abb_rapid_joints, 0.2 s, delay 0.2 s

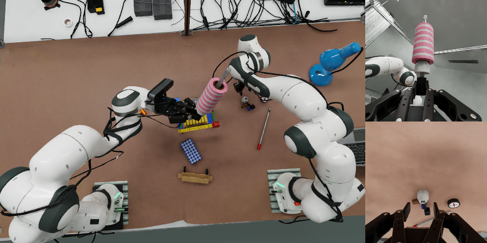R joints 28 47 -8 -77 5 93 -2, 549 -319 73, -47 -19 -86, 36 -93 1, 56. L joints -7 12 -23 -122 -107 80 100, 353 9 508, -39 -81 44, -67 58 47, 23. Camera 237 72 1203, 14 -1 -99, -7 -100 0
T_ROB_R: MoveAbsJ [27.6,47.1,-8.4,-77.1,5.1,93.4,-2.4], vmax, fine, tool0;
T_ROB_R: g_MoveTo 56.0;
T_ROB_L: MoveAbsJ [-7.3,11.9,-23.1,-122.0,-107.3,79.6,99.8], vmax, fine, tool0;
T_ROB_L: g_MoveTo 22.8;

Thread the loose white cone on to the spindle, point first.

T_ROB_R: MoveAbsJ [28.0,46.4,-8.2,-85.1,5.2,100.9,-3.1], vmax, fine, tool0;
T_ROB_R: g_MoveTo 55.5;
T_ROB_L: g_MoveTo 0.0;
